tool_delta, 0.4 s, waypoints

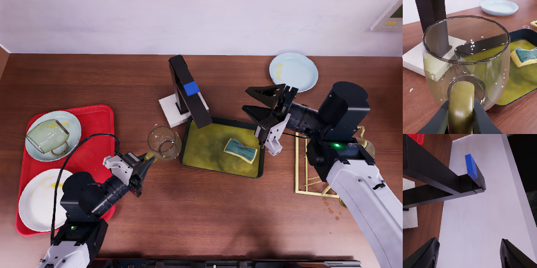R 111 437 253, -85 16 49, 1 -95 33, 47. L -146 574 148, 59 31 74, 78 -1 -62, 17. Camera 707, 0 93 36, 100 0 0

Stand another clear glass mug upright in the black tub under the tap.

R511504547503522472499 L514569538478500511483
